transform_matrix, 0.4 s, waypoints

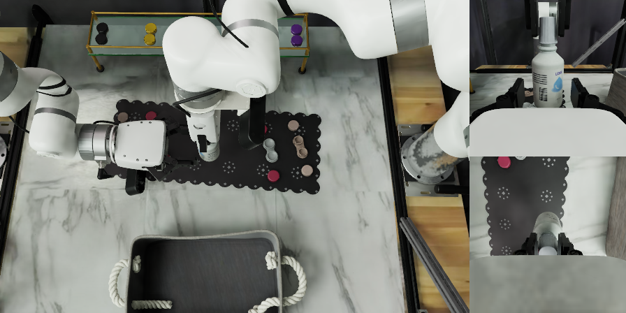R -20 -20 221, -1 0 -100, -100 1 1, 24. L -20 10 146, -1 -100 -1, -100 1 0, 61. Camera -340 -81 978, 34 1 -94, 1 -100 -1
right matrix: -0.008 -1.000 -0.006 -0.020 -1.000 0.008 0.000 -0.020 0.000 0.006 -1.000 0.221; gripper: 0.024
left matrix: 0.004 -1.000 -0.011 -0.020 -0.006 0.011 -1.000 0.010 1.000 0.004 -0.006 0.146; gripper: 0.061

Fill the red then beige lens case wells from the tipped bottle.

right matrix: -0.009 -1.000 -0.006 -0.020 -1.000 0.009 0.000 -0.020 0.000 0.006 -1.000 0.221; gripper: 0.012
left matrix: 0.004 -1.000 -0.013 -0.020 0.001 0.013 -1.000 -0.030 1.000 0.004 0.001 0.149; gripper: 0.033
